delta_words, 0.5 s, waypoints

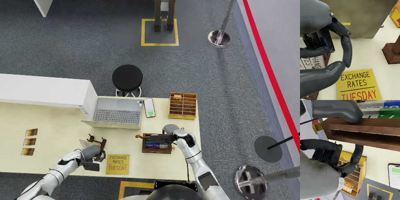R 82 1188 377, -24 96 -12, 3 13 99, 29, tips 68 94 117, 67 123 144, 46 91 76, 21 106 83, 1 113 79. L -277 1179 238, 56 79 -25, -47 6 -88, 0, tips 58 -117 75, 55 -127 120, 32 -104 59, 13 -114 66, -8 -116 61. Camera 1385, 0 88 47, 100 0 0

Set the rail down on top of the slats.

R left 1 down 1 near 1 tipaway 0 open 10t501497503i500500500 L right 0 tipaway 0t500500501i500501500
